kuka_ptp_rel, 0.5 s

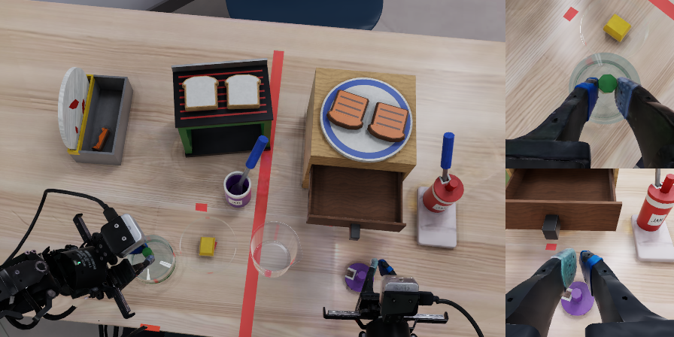R joints -20 47 -50 93 54 -32 36, 216 -174 113, 92 8 -38, 9 -100 0, 3. L joints -3 -69 60 96 -40 -10 -2, 193 169 86, 41 -54 -74, -77 -63 3, 14. Camera 54 -10 899, 34 4 -94, 12 -99 0

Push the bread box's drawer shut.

R: PTP_REL {A1 2.88, A2 -14.21, A3 3.30, A4 -10.55, A5 -7.46, A6 0.60, A7 2.42}
R: GRIP(2.5)
L: PTP_REL {A1 -5.84, A2 10.11, A3 -0.94, A4 4.38, A5 0.02, A6 5.37, A7 15.18}
L: GRIP(0.0)
